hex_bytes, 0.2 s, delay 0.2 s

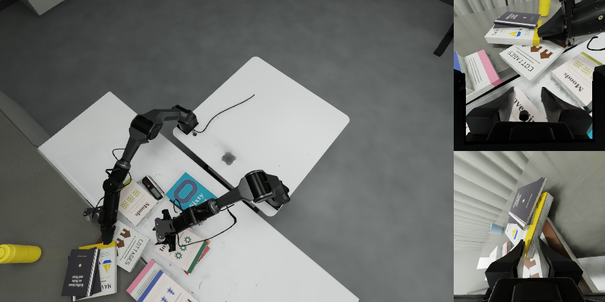R -473 1039 61, -15 44 -89, -42 79 46, 22. L -273 1038 75, -72 64 -26, -29 7 96, 48. Camera 1181, 0 92 39, 100 0 0

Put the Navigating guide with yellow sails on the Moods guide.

7EA8097DE80780A7F4CA8800800800800800800879
